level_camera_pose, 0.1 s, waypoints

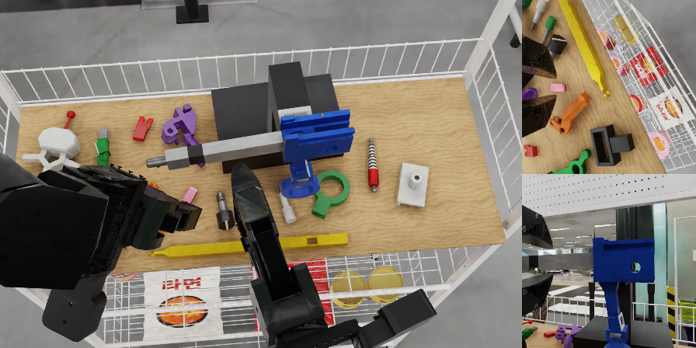R -22 576 268, -34 -1 94, 0 100 1, 30. L -110 718 296, 20 89 41, -91 1 42, 20. Camera 774, 0 90 43, 100 0 0
R494644317466499594500600501030 L473680324520589541409501542020

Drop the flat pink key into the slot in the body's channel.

R494644317466499594500600501031 L473683326520589541409501541021
